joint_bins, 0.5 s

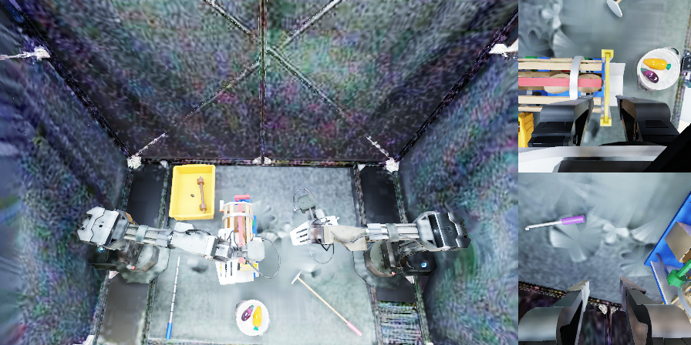R joints 2 -13 13 -19 84 73, 54 -154 240, 33 11 -94, -35 94 -1, 30. L joints -11 0 -11 4 87 -17, -59 77 287, 2 -24 -97, -100 -10 1, 25. Camera -225 -6 1236, 45 2 -89, 2 -100 -1

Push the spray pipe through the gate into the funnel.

128 128 128 128 128 128 119 107 114 153 128 131 58 102
